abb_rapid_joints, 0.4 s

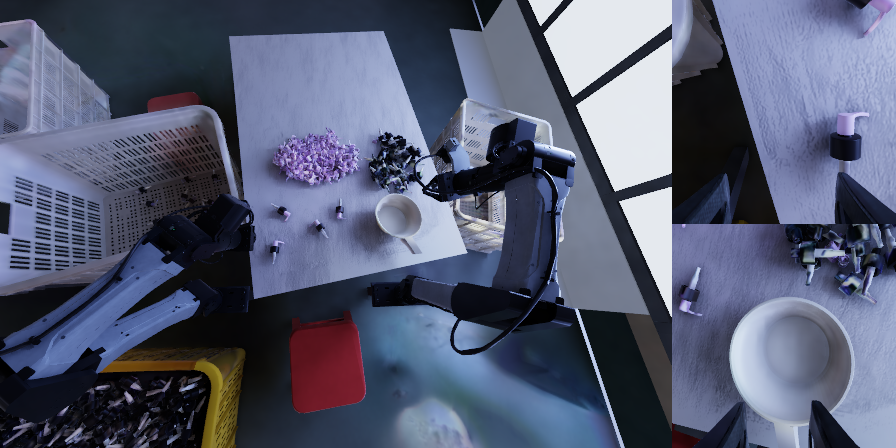R joints -16 83 92 -86 -20 -31, 278 -326 256, 29 28 -92, 33 -93 -18, 32. L joints -38 63 50 -63 -6 -34, 177 196 129, 26 -7 -96, -7 -100 5, 52. Camera 31 -11 745, 29 -10 -95, -3 -100 9
T_ROB_R: MoveAbsJ [-15.6,83.4,91.9,-86.1,-20.3,-31.0], vmax, fine, tool0;
T_ROB_R: g_MoveTo 31.8;
T_ROB_L: MoveAbsJ [-37.6,62.6,50.1,-63.2,-5.9,-33.5], vmax, fine, tool0;
T_ROB_L: g_MoveTo 51.7;

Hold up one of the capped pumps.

T_ROB_R: MoveAbsJ [-16.7,85.3,88.5,-87.6,-26.9,-37.2], vmax, fine, tool0;
T_ROB_R: g_MoveTo 31.6;
T_ROB_L: MoveAbsJ [-51.2,66.3,43.2,-54.6,-10.5,-47.4], vmax, fine, tool0;
T_ROB_L: g_MoveTo 51.4;
